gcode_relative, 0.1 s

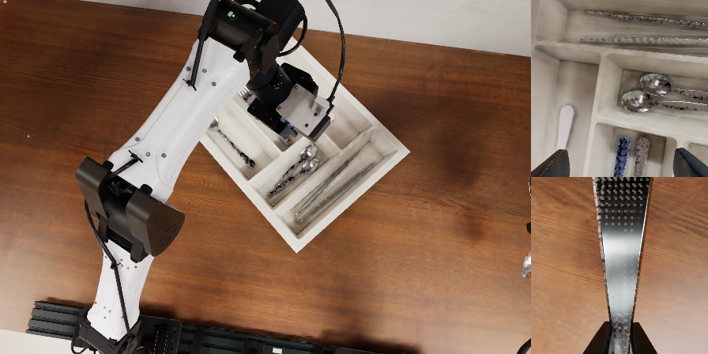R 297 -465 139, 19 16 -97, 25 -96 -11, 9. L 421 -19 184, -4 -50 -86, -83 50 -25, 54. Camera 152 6 747, 26 4 -96, 15 -99 0

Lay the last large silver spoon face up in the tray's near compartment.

T1 G91 G1 X1.2 Y9.9 Z4.0 A0.7 B-2.4 C1.5 S0.0
T2 G91 G1 X-2.5 Y-1.8 Z3.8 A-1.7 B0.9 C-0.2 S53.5
